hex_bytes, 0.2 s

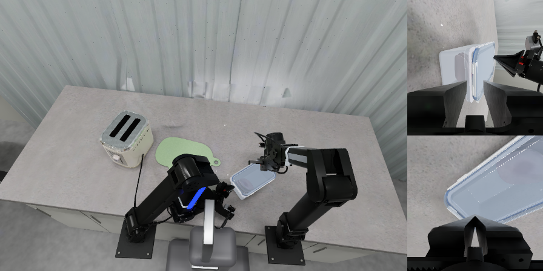R 285 892 450, 2 96 27, -100 1 6, 0. L 128 895 353, 79 35 51, 30 -94 18, 24. Camera 984, 2 82 57, 100 -2 0

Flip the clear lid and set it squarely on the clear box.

7CF7F678F8057F380BDC887E8006D48AD8087F6735
